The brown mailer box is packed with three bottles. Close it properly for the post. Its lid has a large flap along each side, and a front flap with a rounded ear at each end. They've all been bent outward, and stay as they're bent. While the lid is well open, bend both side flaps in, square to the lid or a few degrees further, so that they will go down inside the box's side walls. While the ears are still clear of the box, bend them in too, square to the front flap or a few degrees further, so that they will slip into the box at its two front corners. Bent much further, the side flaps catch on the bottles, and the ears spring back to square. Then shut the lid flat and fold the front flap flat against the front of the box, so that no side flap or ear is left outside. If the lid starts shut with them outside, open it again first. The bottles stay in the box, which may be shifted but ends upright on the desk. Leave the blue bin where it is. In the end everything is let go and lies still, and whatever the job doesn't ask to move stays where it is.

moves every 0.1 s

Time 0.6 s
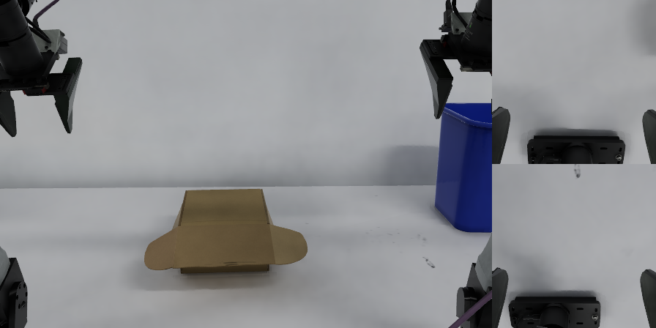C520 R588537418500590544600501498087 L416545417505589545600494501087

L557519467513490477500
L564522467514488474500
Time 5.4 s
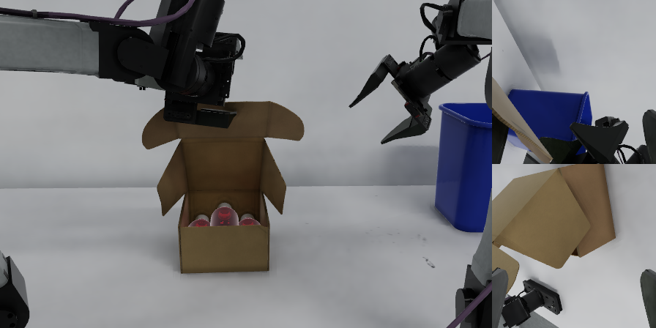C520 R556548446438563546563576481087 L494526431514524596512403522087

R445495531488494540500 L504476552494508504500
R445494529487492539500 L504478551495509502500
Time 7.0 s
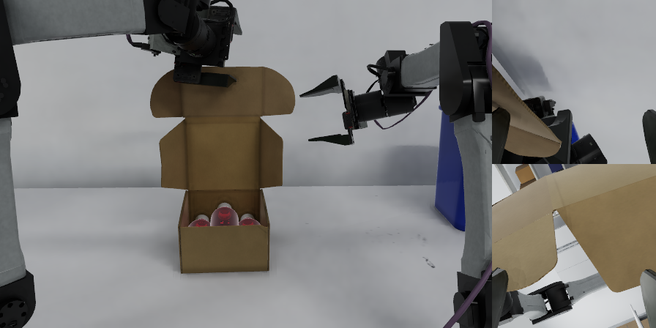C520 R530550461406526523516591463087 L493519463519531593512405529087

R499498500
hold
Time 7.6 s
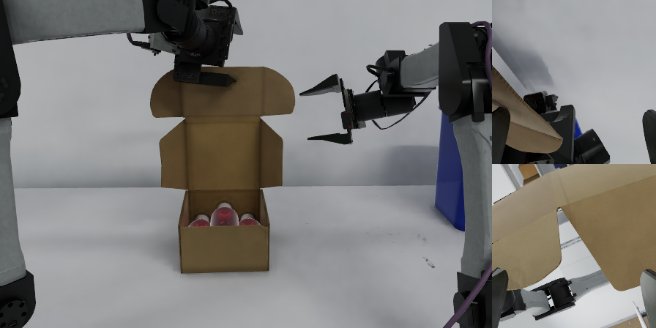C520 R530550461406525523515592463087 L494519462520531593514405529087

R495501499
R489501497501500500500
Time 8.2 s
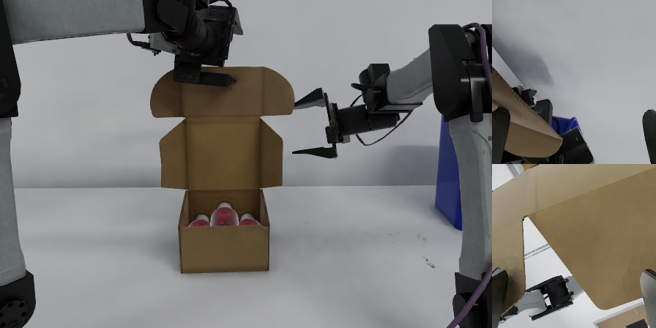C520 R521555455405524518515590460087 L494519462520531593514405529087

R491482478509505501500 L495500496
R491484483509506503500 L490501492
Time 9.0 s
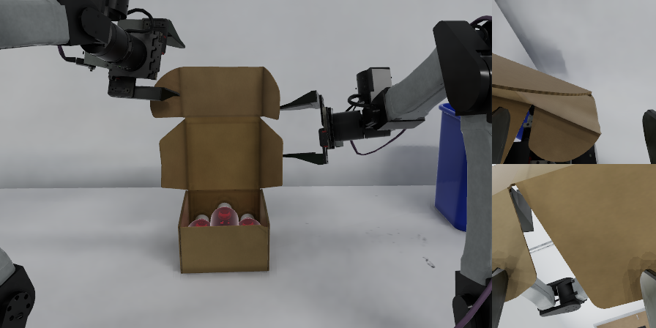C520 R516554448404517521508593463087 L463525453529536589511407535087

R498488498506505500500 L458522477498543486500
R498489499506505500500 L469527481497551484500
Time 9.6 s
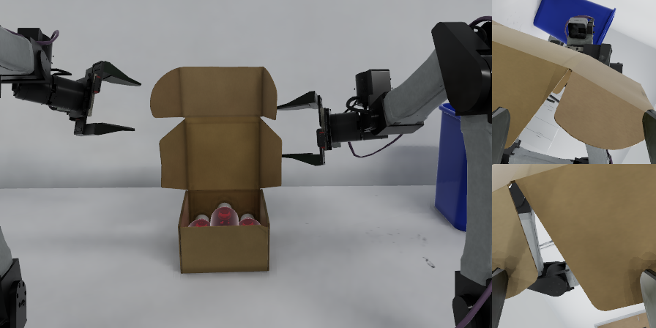C520 R515554448404515522506593464087 L444543458576535555512409540087

R498490499505506500500 L537519471502532487500
R498490498505506500500 L540514465502520490500
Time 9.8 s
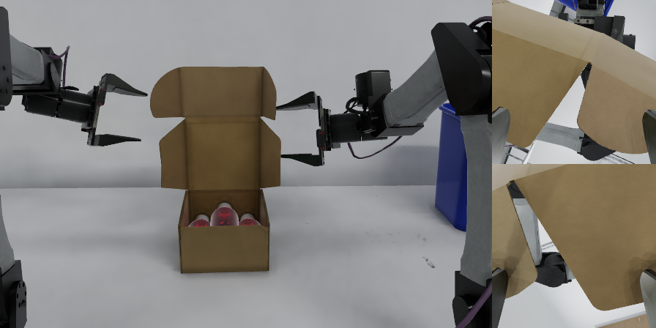C520 R515554447404515522506593464087 L447548457586530542514408538087

R495489498505506501500 L543507458504511488500
R493489497506506502500 L542500460507504485500
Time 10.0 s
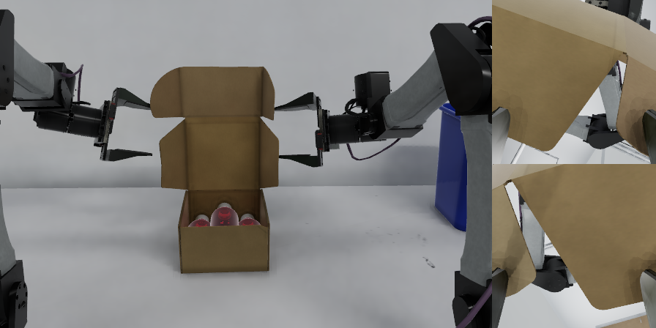C520 R514554447404514523505593464087 L456555449590527535512409540087

R488489497506506503500 L539487471510501484500
R485489498507507505500 L538477484513499484500
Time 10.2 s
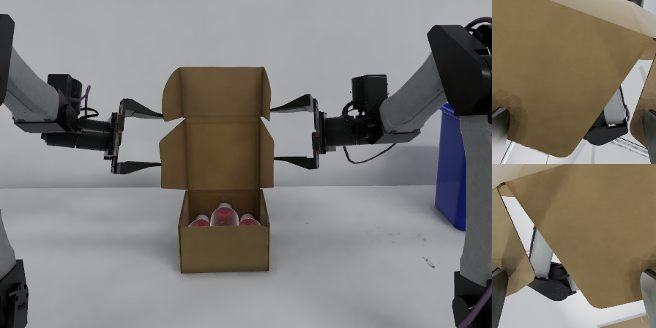C520 R511555446403512523503594465087 L461556444591520536505408538087

R485487500507507504500 L531474494512499487500
R487487502507507503500 L524478497509499491500
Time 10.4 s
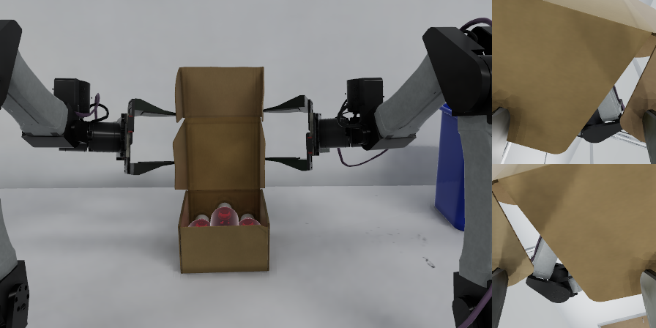C520 R508554444403510523502594466087 L466554444592513536500406533087

R493488505506507502500 L514481498506498494500
R498492506504507501500 L508488497503498496500
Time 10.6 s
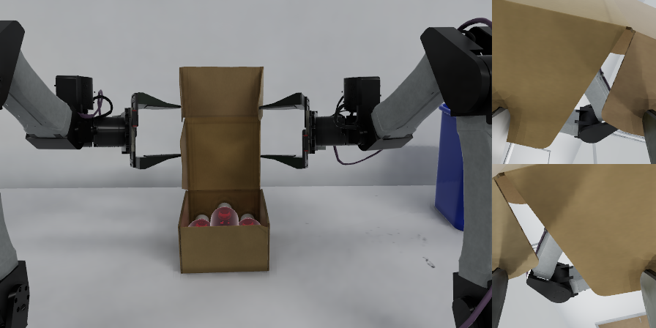C520 R507553444403508523500595468087 L468551445592509537498404529087

R512494506502506498500 L491495498502502499500
R523495507501505494500 L477499499503505502500
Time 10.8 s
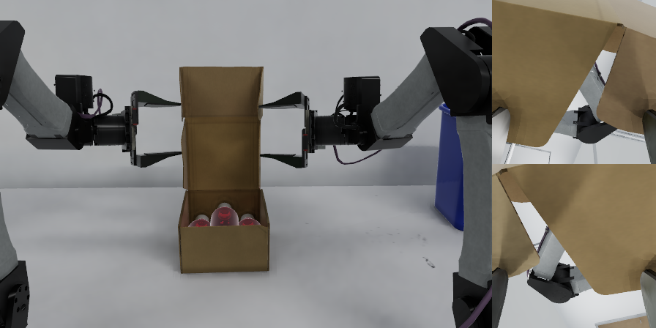C520 R507553445403509523501594467087 L467550445592508538498404528087

R537495507499504490500 L473504518507510505460
R549490506500502487500 L475509536509515508460
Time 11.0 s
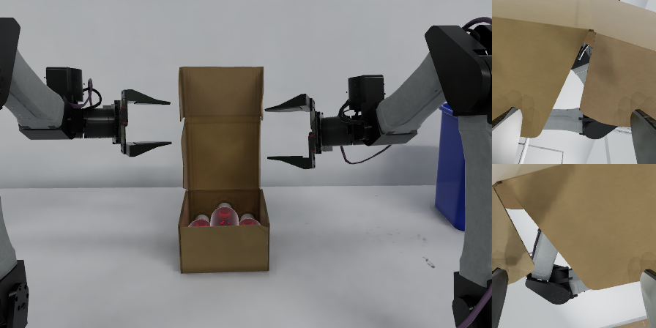C520 R512554447404514525504593464087 L461548451593509536501402520060

R546487500502500488500 L490520549509520510460
R537490493501498489500 L500527549506522511460
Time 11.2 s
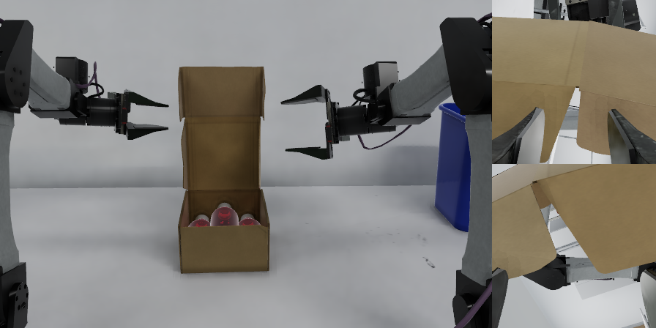C520 R520551450405518526509594466087 L459549464594512531509401510032

R521497486499497492500 L525527525504521509460
R512499486499497495500 L547524503501519508477
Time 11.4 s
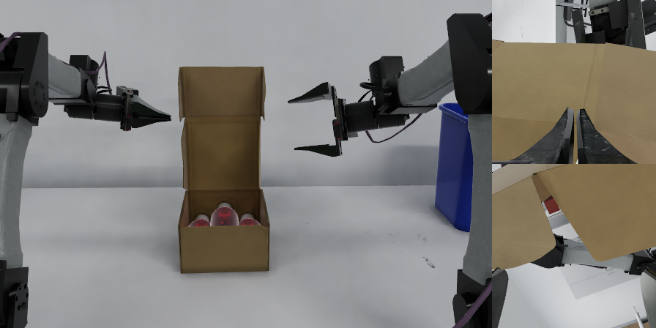C520 R523551449406522524512593465087 L460552472596516525516401503001

R506499488500498497500 L555518484498516505500
R505496491 L550513478496512504500
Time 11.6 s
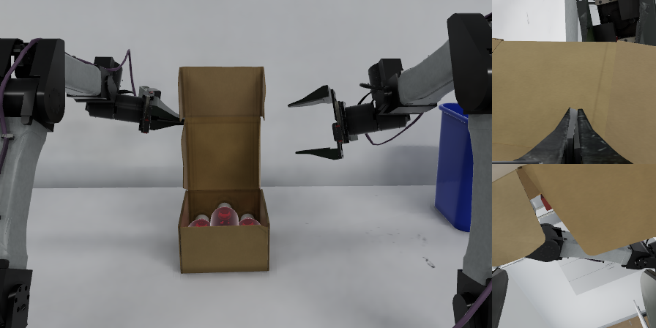C520 R523553448405523523514592463087 L471554469597518515519402500000

R505493494503500498500 L526510485496506503500
R505492495503500498500 L508508493496502502500
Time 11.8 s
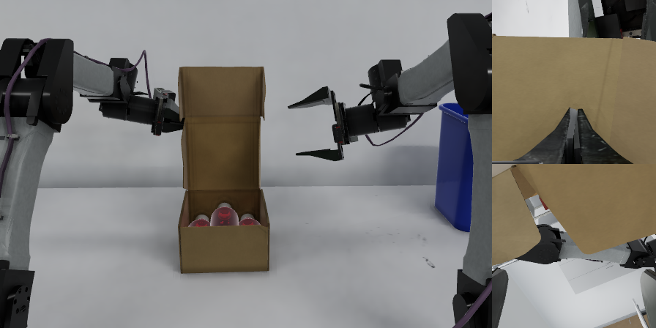C520 R523553447405524522515592463087 L476555467597520511520402499000

R505491496503501499500 L500506497496500501500
R504491498503501499500 L500505497496500500500
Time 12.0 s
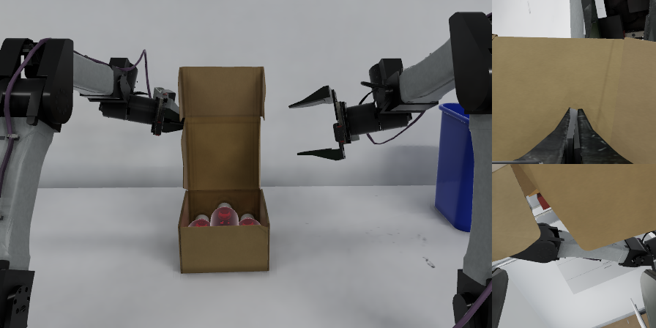C520 R523552446406524522515592464087 L476555467597520512520402499000

R503493499 L500505497496500500500
R501498500 L500505497496500500500
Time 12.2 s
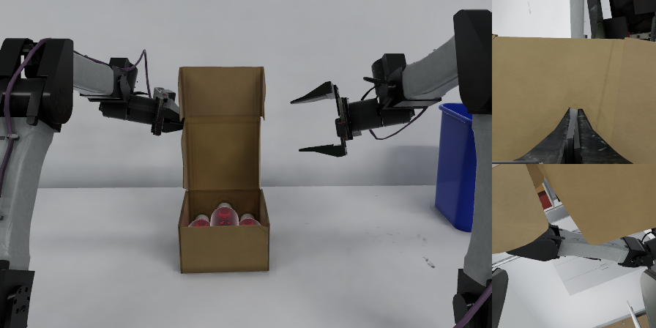C520 R524550446406524523515593466087 L476555467597520512520402499000

L500505497496500500500
R500502502 L500505497496500500500
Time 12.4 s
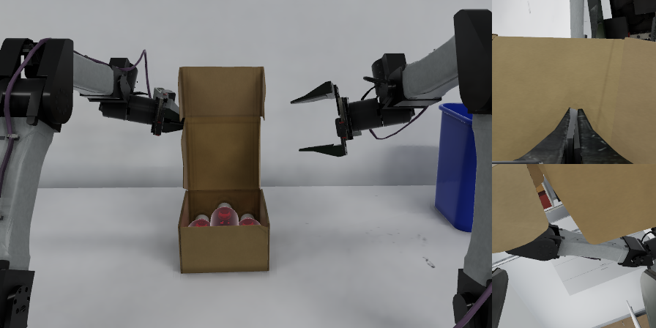C520 R524550446406524523515593466087 L476555467597520512520402499000

R500501502 L500505497496500500500
R500501502 L500505498496500500500
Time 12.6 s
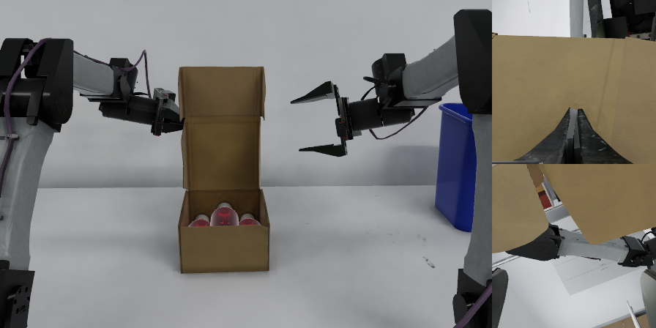C520 R524550446406524523515593466087 L476555467597520511520402500000

R500501502 L500504498497500500500
R500501502 L500504498
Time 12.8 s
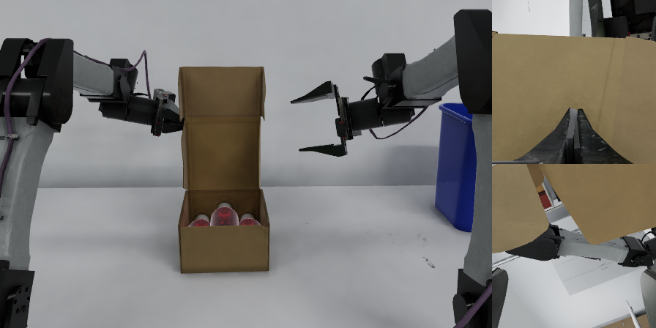C520 R524550446406524523515593466087 L476555467597521511521402501000

R500501502 L500503499
R500502501
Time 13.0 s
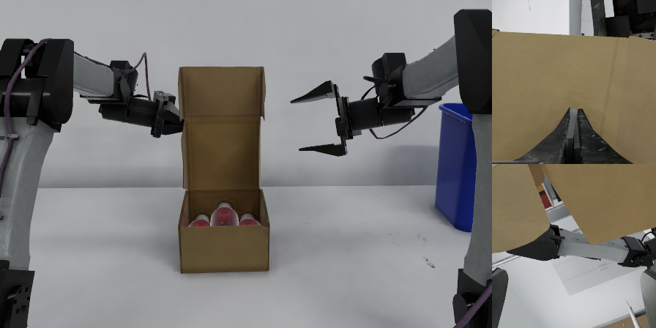C520 R524550446406524523515593466087 L476556466597521511521402502000

R500502501
R500502501
R500502501 L501499490502500501500
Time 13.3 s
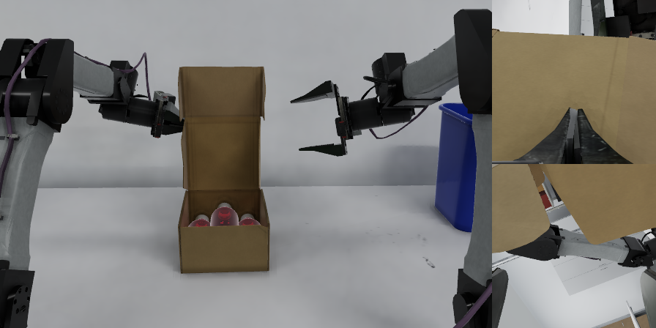C520 R524550446406524523515593466087 L476556466597521511521402503000

R500502501 L502498479504499503500
R500502501 L503495463514498509500
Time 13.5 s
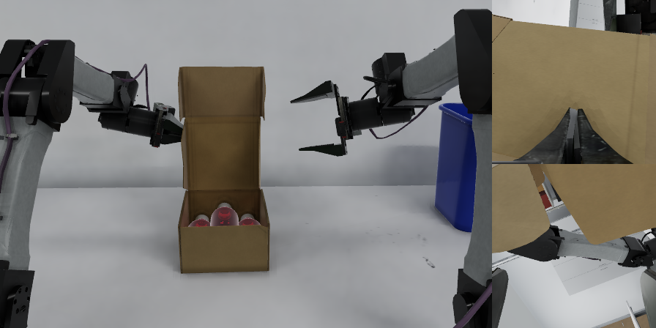C520 R524550446406524523515593466087 L475562462597524510523403511000

R500502501 L505480454529498514500
R500502501 L507472449544500520500
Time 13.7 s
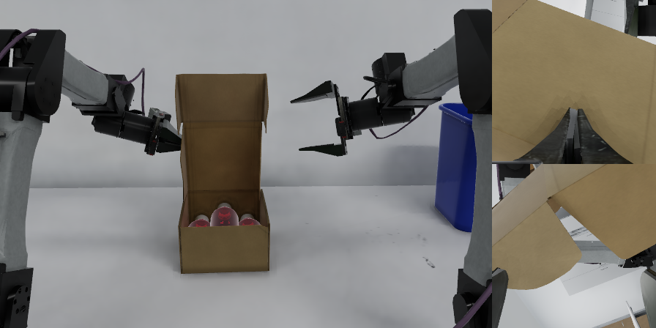C520 R524550446406524523515593466087 L474564456595529512528405510000

R500502501 L510477449550502524500
L511497451549503529500
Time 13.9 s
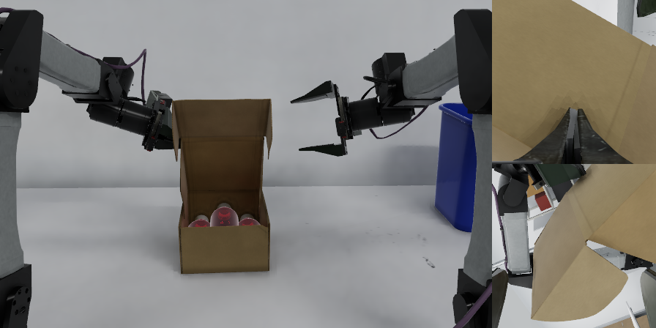C520 R524550446406524523515593466087 L476560445592536517538408491000

L508515456544502532500
L505529465538500533500
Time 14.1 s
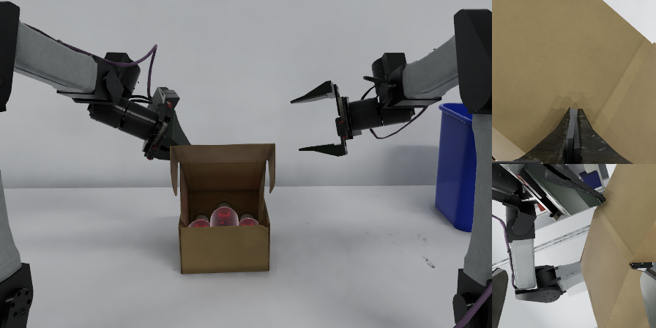C520 R524550446406524523515593466087 L478563434586546522550418474000

L502534474533499533500
L500534486528497529500
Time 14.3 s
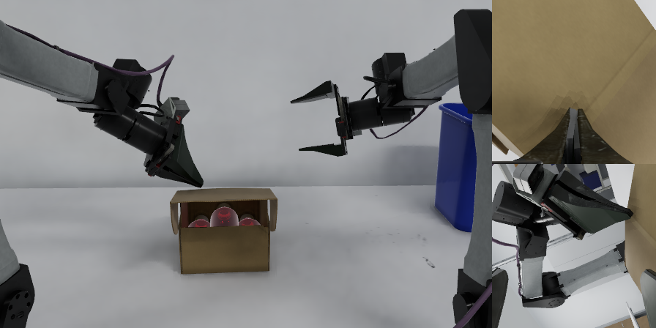C520 R524550446406524523515593466087 L480573424576560526565434463000

L499532496523496526500
L498526500519496520500
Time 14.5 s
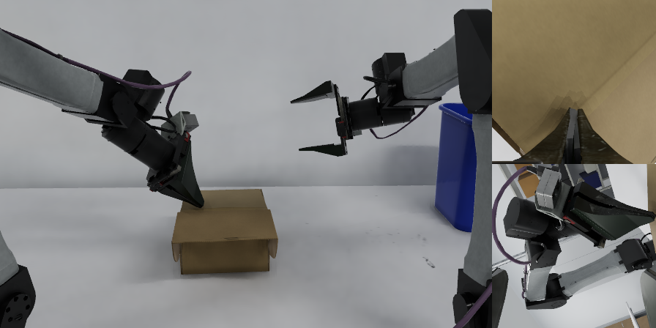C520 R524550446406524523516593466087 L480581420567568529573445459000

L498519501517496516500
L501507497518496513500
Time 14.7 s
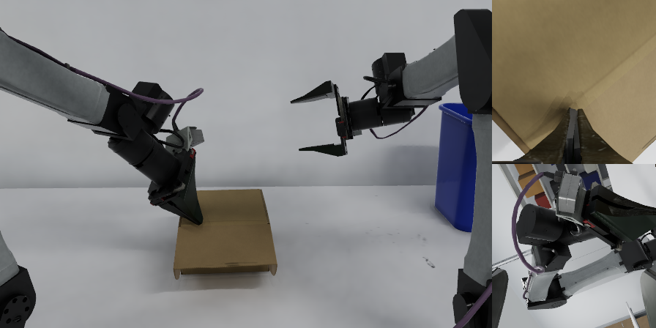C520 R524550446406524523515593466087 L480586418561573532578453458000

L505497494520496512500
L506502483518495513500
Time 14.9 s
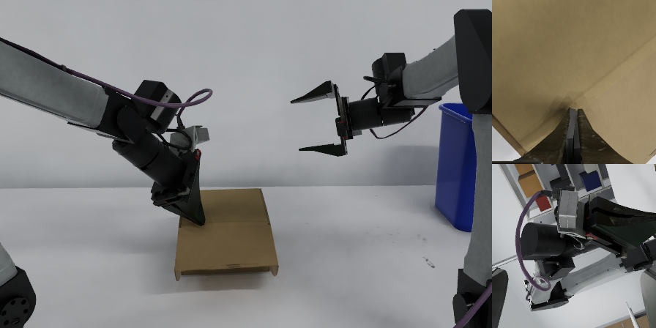C520 R524550446406524523515593466087 L481586417558573537580460455000

L506506474515494513500
L504517472513491508500
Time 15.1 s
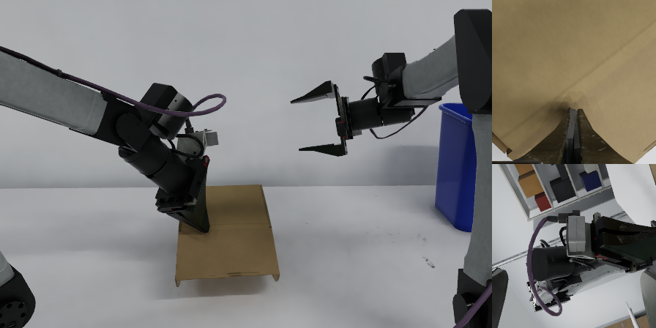C520 R524550446406524523515593466087 L483588410552574542582470451000

L501525475512489504500
L502523500518482499500
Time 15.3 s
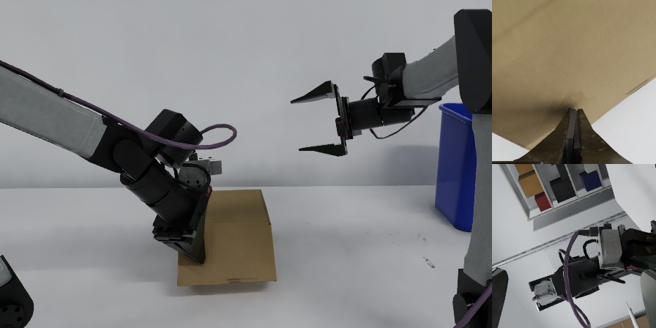C520 R524550446406524523516593466087 L482596402547578541584475452000

L513511525527478492500
L521497545531477489500
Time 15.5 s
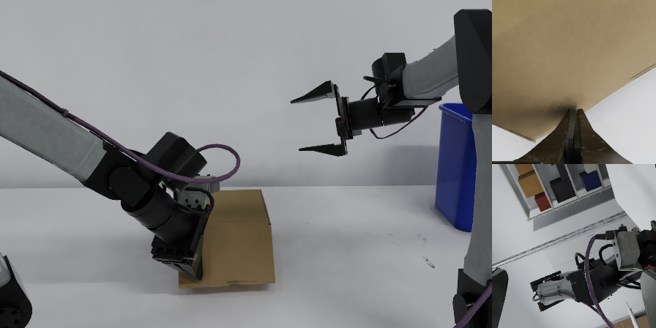C520 R524550446406524523515593466087 L481604401540576551589483457000

L522491552530478489500
L520481552526481488500
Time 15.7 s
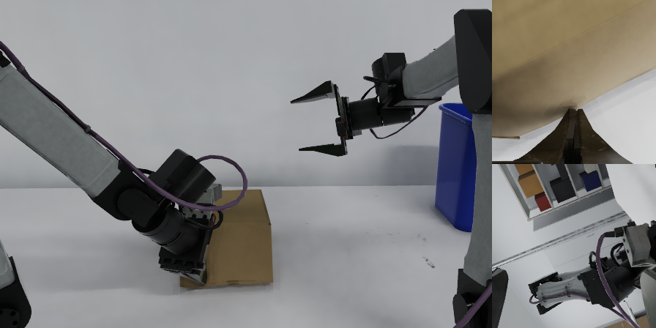C520 R524550446406524523515593466087 L482608407535571561592487463000

L519474547524485488500
L516473539520488489500
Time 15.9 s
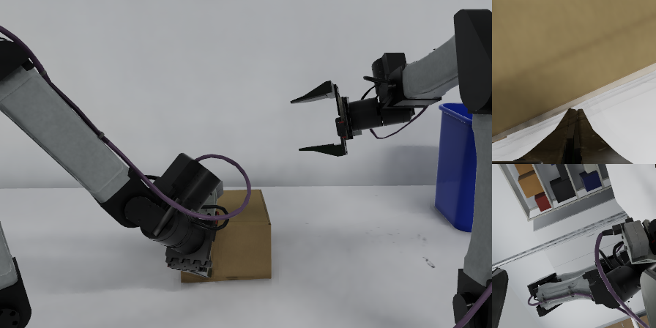C520 R524550446406524523515593466087 L483608411533567567593488466000

L514474534517490490500
L512474526514492491500
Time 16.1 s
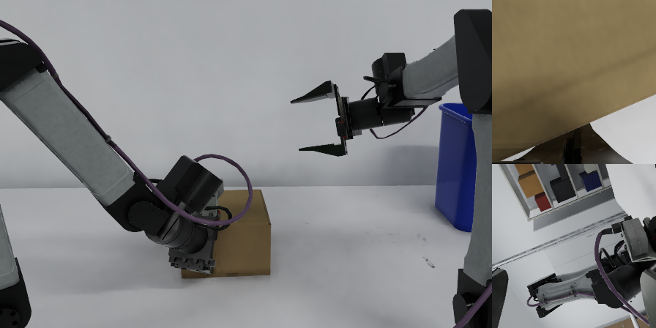C520 R524550446406524523515593466087 L484608414531563572594489469000

L512474521512494492500
L512474518511496492500
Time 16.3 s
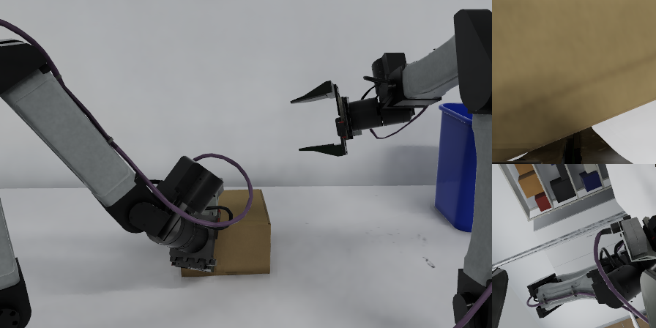C520 R524550446406524523515593466087 L484608415530562573595489470000

L512475517510496492500
L507471508509496492500
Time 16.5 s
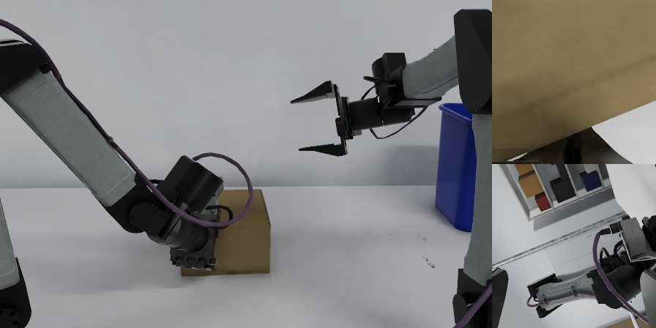C520 R524550446406524523515593466087 L484607415530561573595489470000

L501468499509497493500
L487460488508497493500
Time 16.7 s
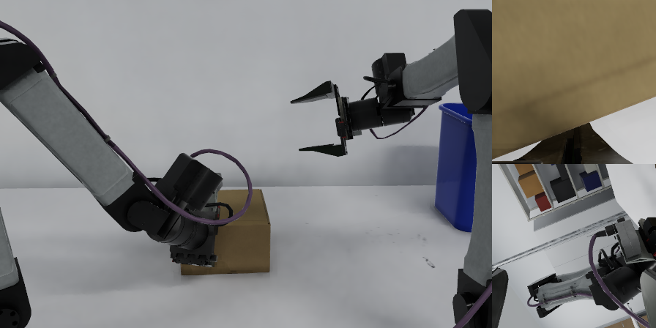C520 R524550446406524523515593466087 L484606416530559575595488471000

L472457478507497494500
L450459480504497497540
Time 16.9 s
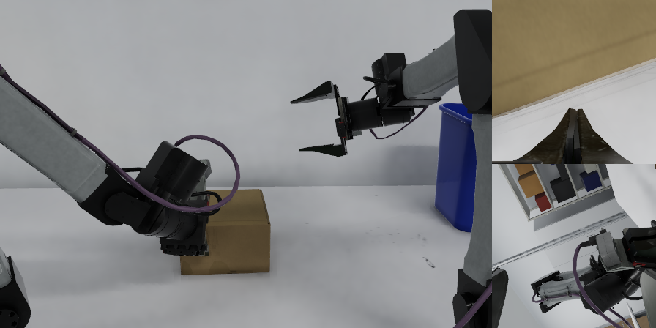C520 R524550446406524523515593466087 L482598413533554577594484470000

L436464485502497500540
L430471491499498503540
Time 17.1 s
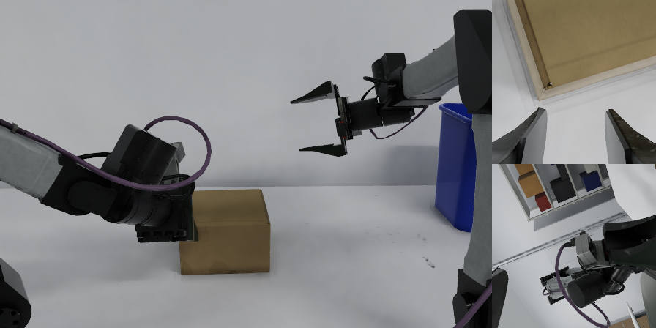C520 R524550446406524523515593466087 L470587412532549581595480475041

L431479491498502506540
L447491487496506507540
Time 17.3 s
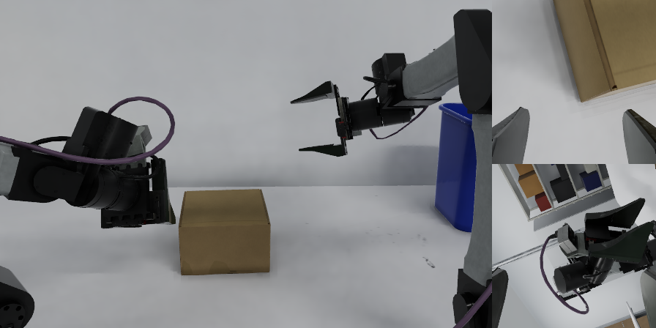C520 R524550446406524523515593466087 L461583413528547583596480479061

L463497485495509507525
L482501485495510506507
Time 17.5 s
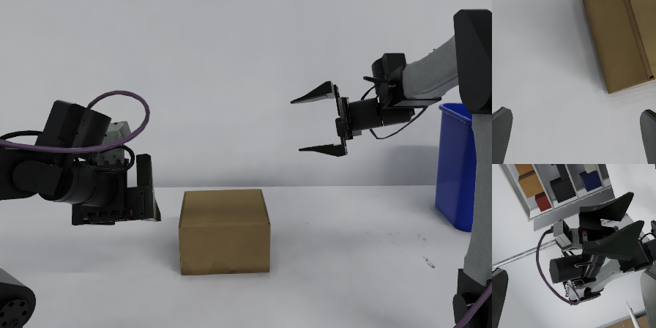C520 R524550446406524523515593466087 L451581411526550583596482480084

L493499489497510504500
L501494492499509502500
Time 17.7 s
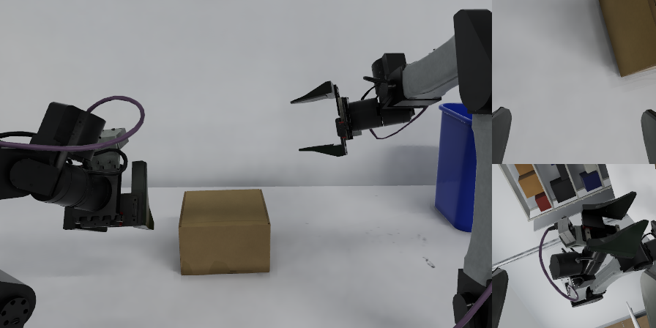C520 R524550446406524523515593466087 L450584410527554580596484479085

L503490496502507500500
L505487499504506499500
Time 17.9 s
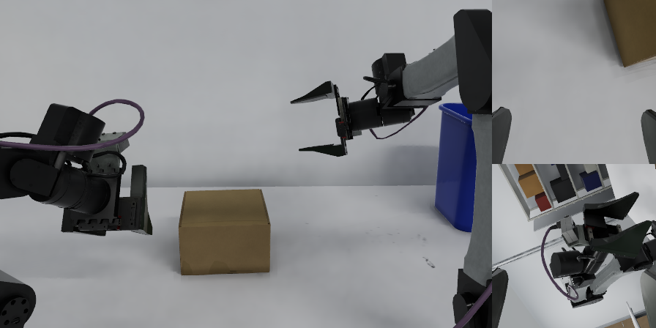C520 R524550446406524523515593466087 L449585408528557577596485477085

L505484501505505498500
L504484502505504498500
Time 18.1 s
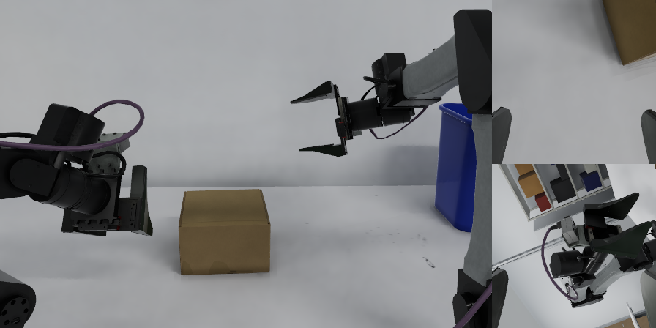C520 R524550446406524523515593466087 L449585408529557577596485476085

L504484502505503498500
L504485503505503498500
